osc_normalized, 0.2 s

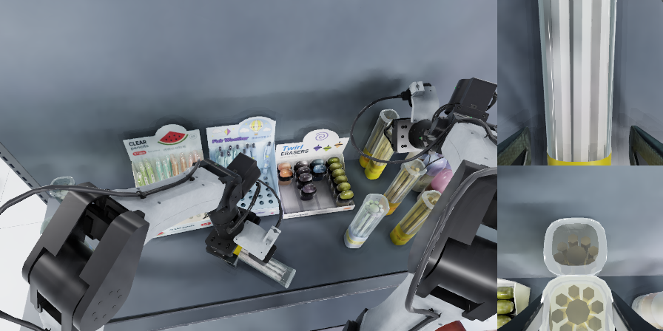R 407 -445 159, 73 1 -68, -1 -100 -3, 38. L 249 -64 14, -17 -19 -97, -76 65 1, 67. Camera -25 -35 708, 58 -10 -81, -17 -99 0

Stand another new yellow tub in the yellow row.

[0.000, 0.000, 0.000, 0.000, 0.000, 0.000, -0.35, 0.000, 0.000, 0.000, 0.000, 0.000, 0.000, 0.45]
